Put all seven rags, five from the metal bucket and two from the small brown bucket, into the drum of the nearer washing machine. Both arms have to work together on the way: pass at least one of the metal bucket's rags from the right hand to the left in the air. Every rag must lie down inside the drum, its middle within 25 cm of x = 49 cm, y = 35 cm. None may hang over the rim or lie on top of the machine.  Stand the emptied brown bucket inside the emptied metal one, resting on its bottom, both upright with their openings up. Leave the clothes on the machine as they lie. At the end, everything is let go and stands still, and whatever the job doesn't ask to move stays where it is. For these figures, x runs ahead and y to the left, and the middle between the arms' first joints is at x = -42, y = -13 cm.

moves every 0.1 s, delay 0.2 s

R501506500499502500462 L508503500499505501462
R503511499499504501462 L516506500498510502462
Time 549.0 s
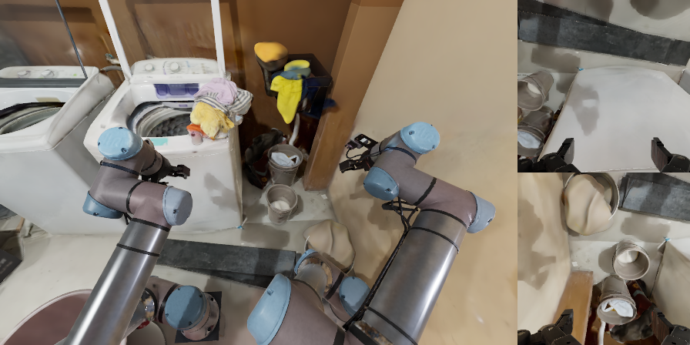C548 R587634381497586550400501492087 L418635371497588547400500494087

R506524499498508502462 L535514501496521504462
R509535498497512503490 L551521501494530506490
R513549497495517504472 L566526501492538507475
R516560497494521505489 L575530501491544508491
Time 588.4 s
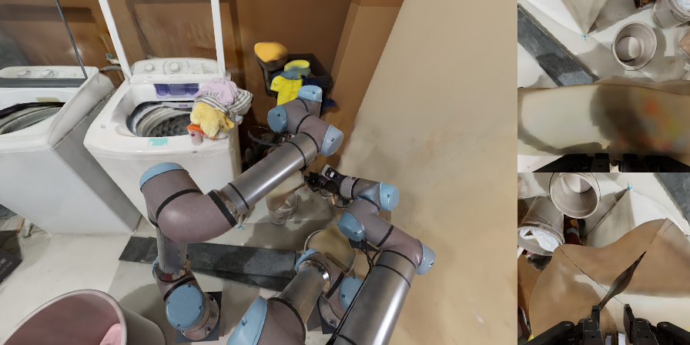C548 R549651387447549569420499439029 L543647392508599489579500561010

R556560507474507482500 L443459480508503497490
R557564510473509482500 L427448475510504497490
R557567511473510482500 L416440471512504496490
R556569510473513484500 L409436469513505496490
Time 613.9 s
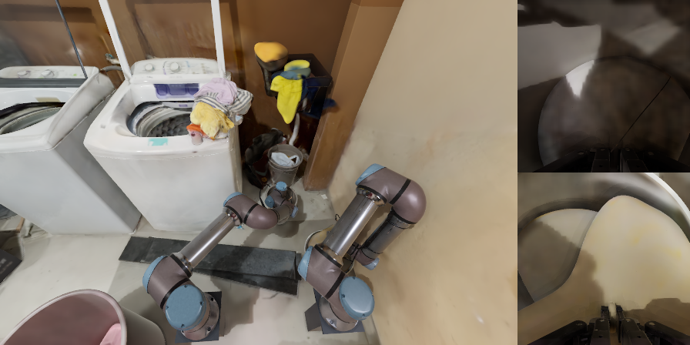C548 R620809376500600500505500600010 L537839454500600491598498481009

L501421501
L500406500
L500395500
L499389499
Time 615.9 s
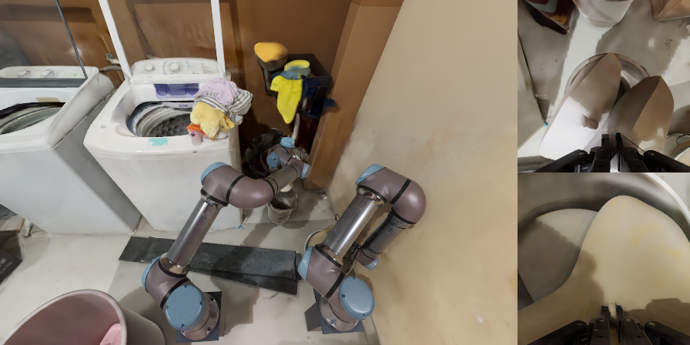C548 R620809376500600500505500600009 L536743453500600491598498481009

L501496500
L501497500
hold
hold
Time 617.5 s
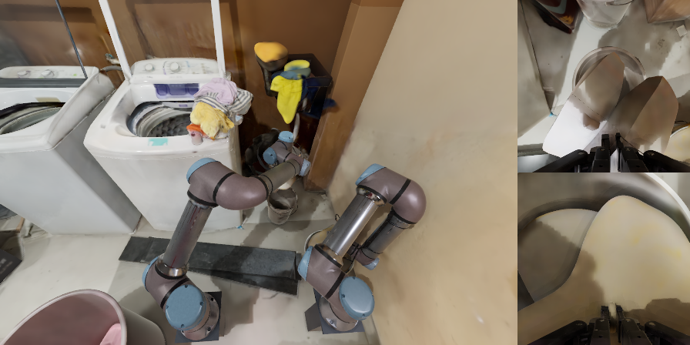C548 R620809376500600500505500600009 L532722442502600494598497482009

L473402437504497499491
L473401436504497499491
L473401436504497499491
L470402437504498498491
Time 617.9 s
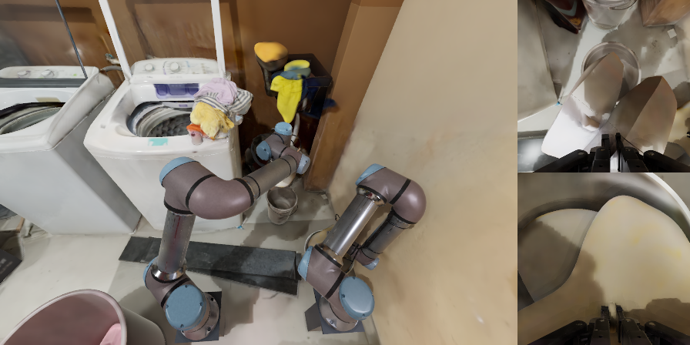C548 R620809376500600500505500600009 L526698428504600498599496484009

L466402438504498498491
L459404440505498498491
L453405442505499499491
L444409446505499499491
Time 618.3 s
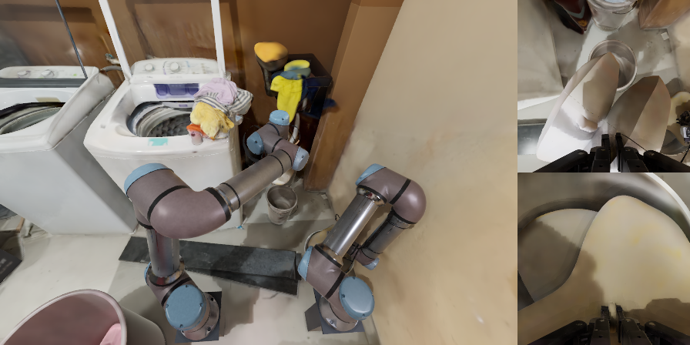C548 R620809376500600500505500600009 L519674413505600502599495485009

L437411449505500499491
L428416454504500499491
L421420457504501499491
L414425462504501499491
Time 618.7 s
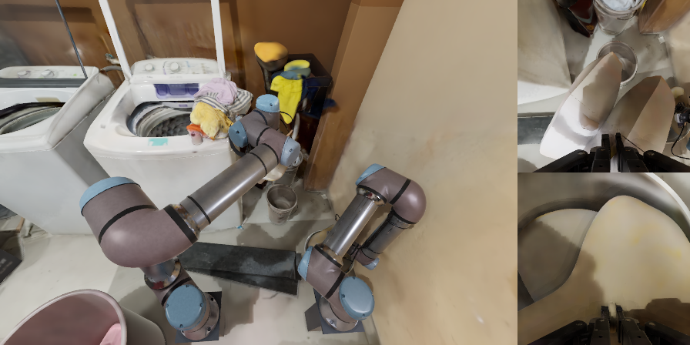C548 R620809376500600500505500600009 L505649398507600506599494486009

L408429466504502499491
L404433469504502499491
L401435471504503499491
L400436472504503499491
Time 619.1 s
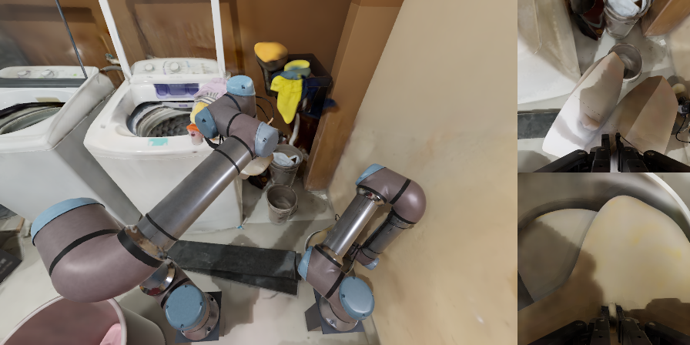C548 R620809376500600500505500600009 L487633391508599509599493485009

L400437472504503499491
L399438474504503499491
L398438475505502499491
L396441483506502498491
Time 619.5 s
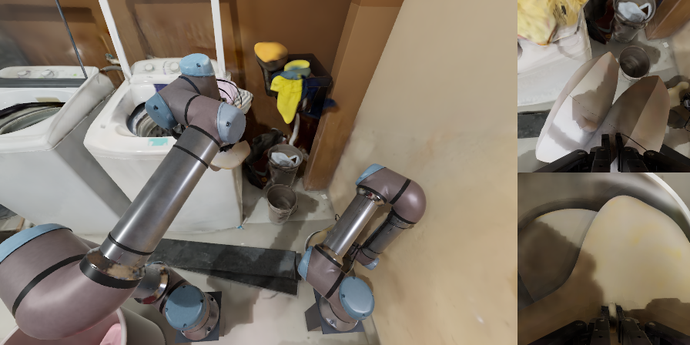C548 R620809376500600500505500600009 L463617385509599512598493483009

L394443490507502498491
L393448503509502498491
L392453516510502497491
L393461531512501497491
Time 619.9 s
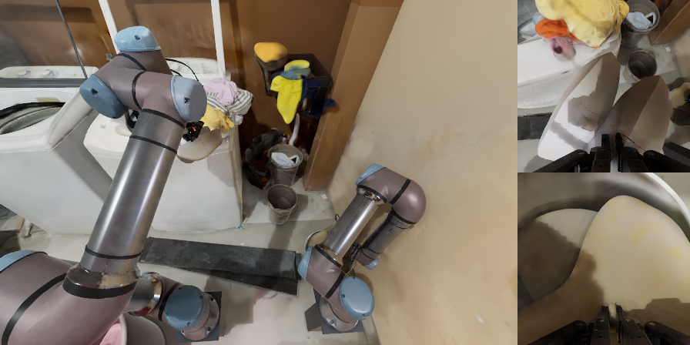C548 R620809376500600500505500600009 L435600381511598518598492480009

L394467544514501497491
L398475557515500496491
L401481567517500496491
L405487576517500495491
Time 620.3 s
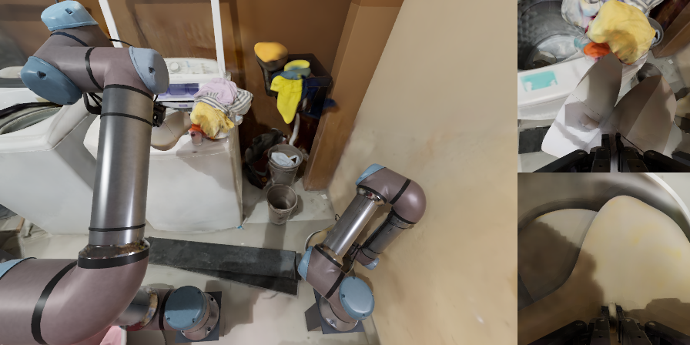C548 R620809376500600500505500600009 L413592388514596526597491479009

L408491582518499495491
L415496590518499495491
L421501595518498495491
L433508602517497494491
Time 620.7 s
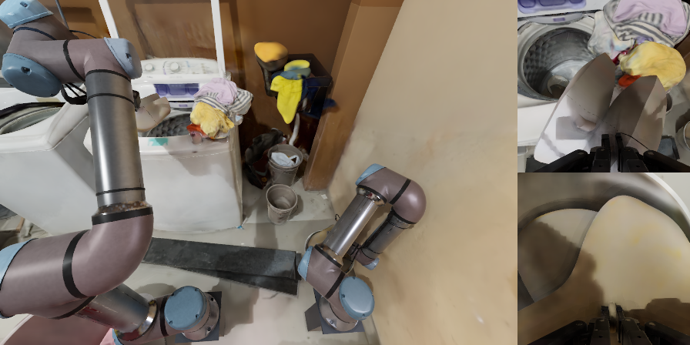C548 R620809376500600500505500600009 L388587408519589541597490478009

L443514607516496493491
L456521612515495493491
L467526615514494492491
L475532616513493492491
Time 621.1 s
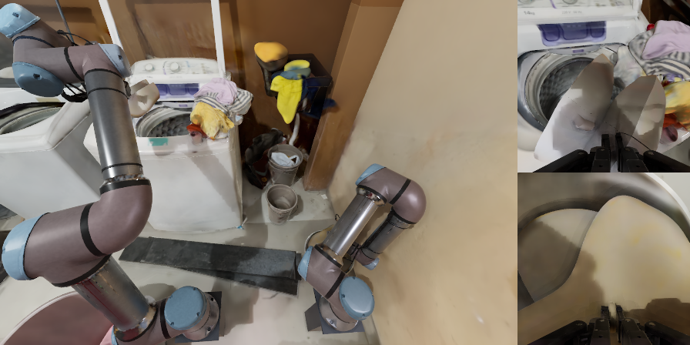C548 R620809376500600500505500600009 L375588429521583552597489478009

L481537616512492491491
L486550607508491491491
L489561597504490490491
L493574578498489490491
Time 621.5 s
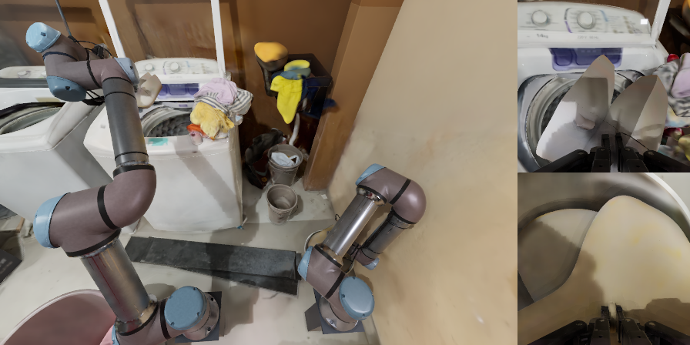C548 R620809376500600500505500600009 L368596460524574563597483483009

L495584563494488490491
L497592547489488490491
L498599536486487491491
L499603528484487490491
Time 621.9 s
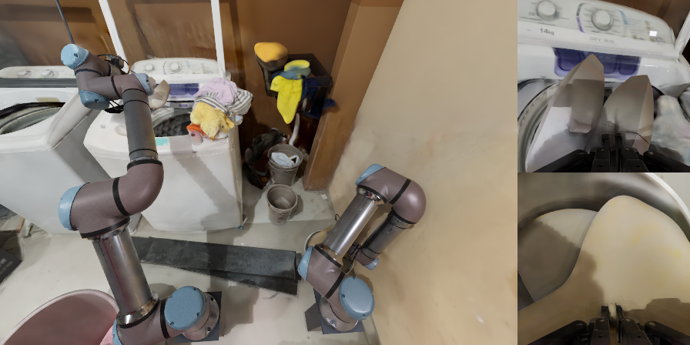C548 R620809376500600500505500600009 L367610477524573565597476491009

L500604524484487490491
L500604522483488490491
L501603521483488491491
L500591518485489492491
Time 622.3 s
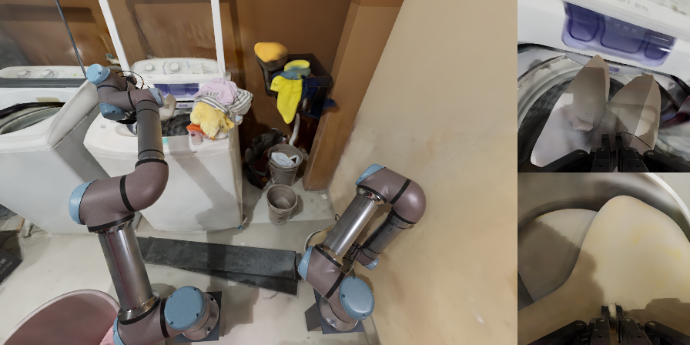C548 R620809376500600500505500600009 L367636485524579557594467506009

L500579515487491493491
L500556510491494495491
L500537506494496497491
L500522503497498498491
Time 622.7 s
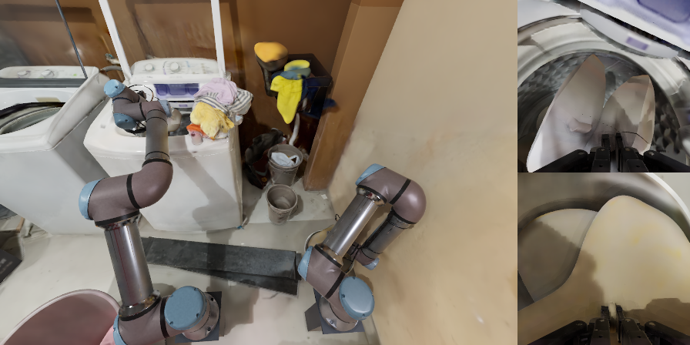C548 R620809376500600500505500600009 L367656489524584549591463518009

L499514502
L499509501
L499507501
L499505501
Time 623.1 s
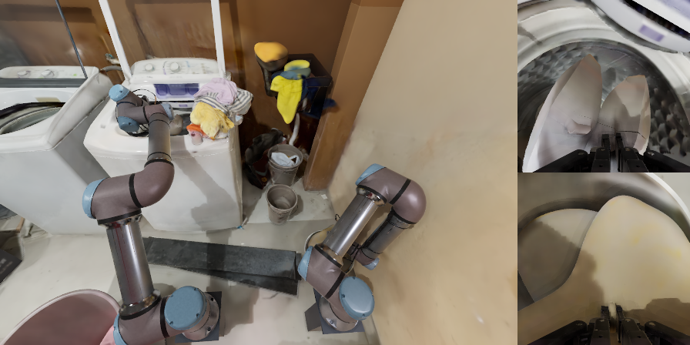C548 R620809376500600500505500600009 L367660490525584548590462521009

L500503500
hold
hold
hold
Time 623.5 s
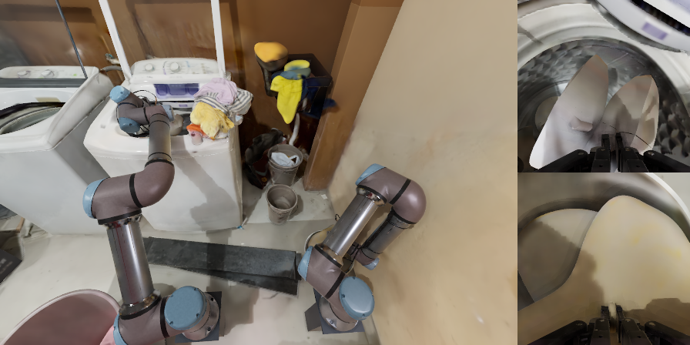C548 R620809376500600500505500600009 L367662490525584547590462521009

hold
L500498500
L500498500
L500498500
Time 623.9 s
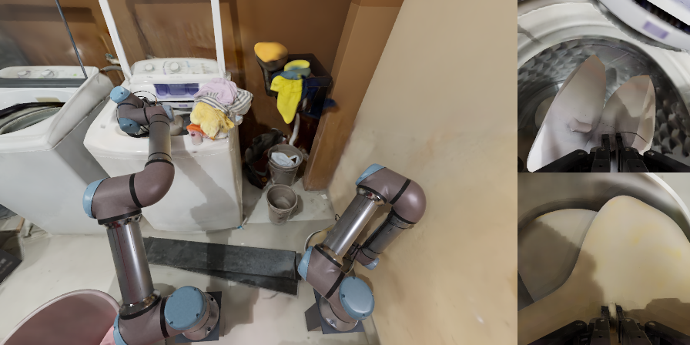C548 R620809376500600500505500600009 L367662490525584547590462521009

L500498500
L500498500
hold
hold
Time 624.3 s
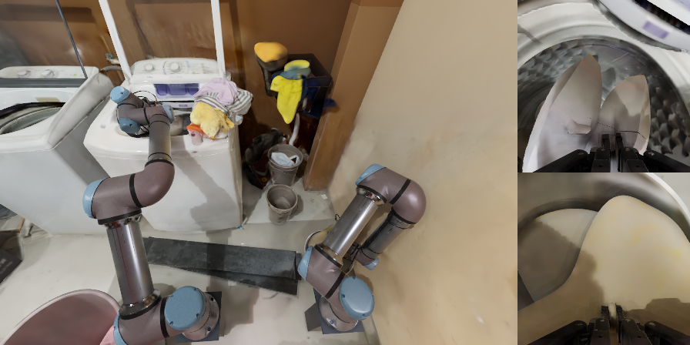C548 R620809376500600500505500600009 L367662490525584547590462521009

hold
L500499500499500500540
L500500500499500500540
L500500500500500500540
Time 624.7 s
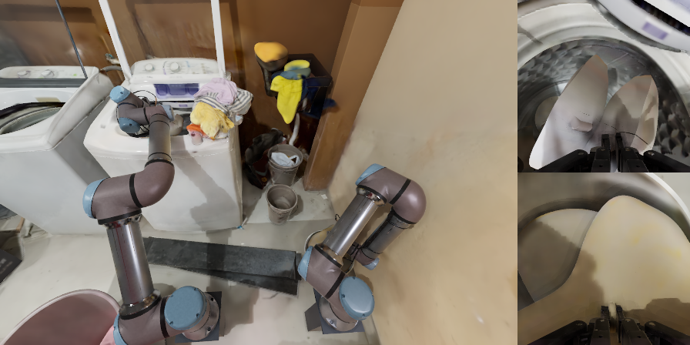C548 R620809376500600500505500600009 L367662490525584547590462521009

L500502500500500500540
L500504500500500500531
L500504500500500500516
L500503500
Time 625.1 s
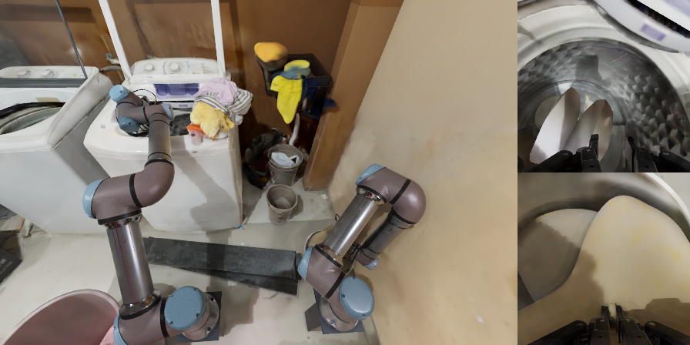C548 R620809376500600500505500600009 L367661490525584547590462521048

hold
hold
hold
L500498500
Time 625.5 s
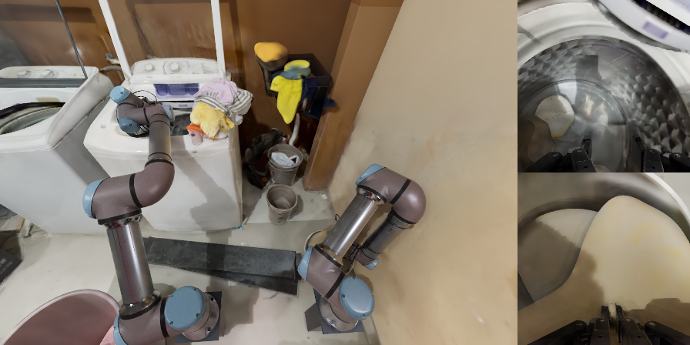C548 R620809376500600500505500600009 L367662490525585547590462521049

L500497500
L500497500
L500498500
L500498500
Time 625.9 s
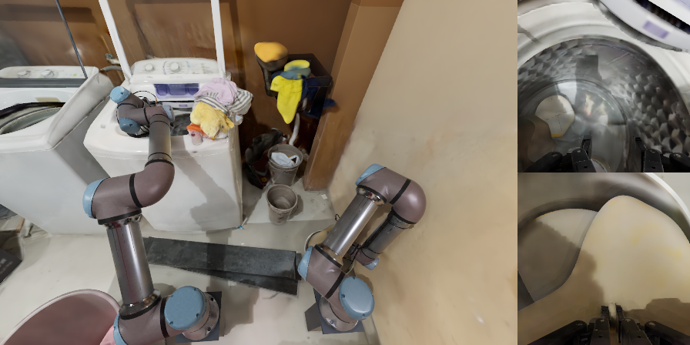C548 R620809376500600500505500600009 L367663490525585547590462521049

R500490500 L500489496499496497500
R500480500 L500479492499492494500
R500456500 L500457483499484486500
R500435501 L500438475498477479500
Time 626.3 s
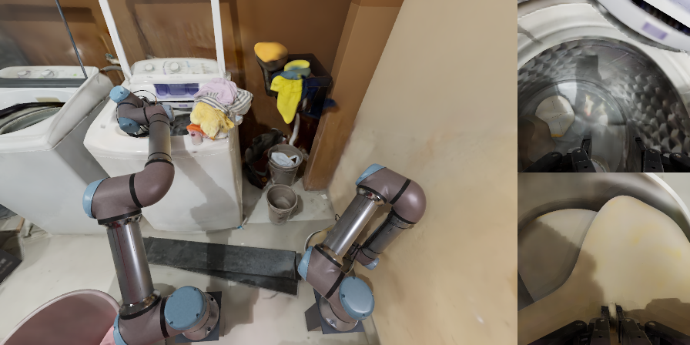C548 R620808376500600500505500600009 L367661490525584547589461522049

R499413501 L501421468498470472500
R499397501501498500490 L501409464498466468500
R492389501502489499490 L502402460497463466500
R485385502504480498490 L503399458497462465500
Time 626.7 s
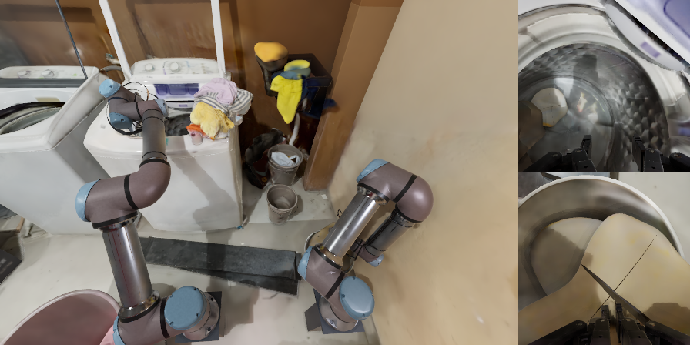C548 R620795377500600500505500600009 L367648485529581551578449537049

R476398503506469497490 L511401449495462465537
R469412503508460496490 L519404442494464465537
R465426504509454495490 L534417431491469467537
R463435505510450495490 L547428423490473470537
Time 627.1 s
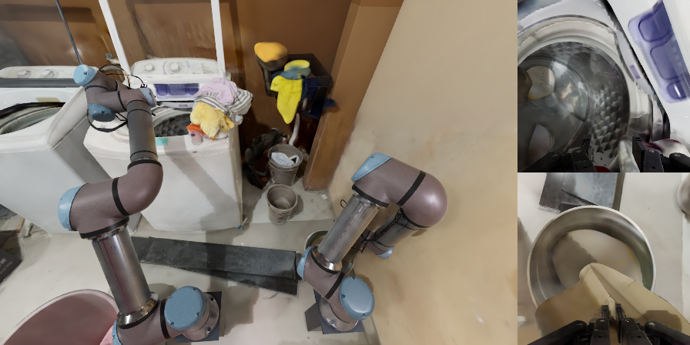C548 R618769377501600503491498600009 L368624475534574559546433558049

R462441506510448495490 L560446417488480474525
R461444506511448495490 L569459413486486478509
R461445506511447495490 L577470411485490481500
R461446506511447494490 L580477410485493482500
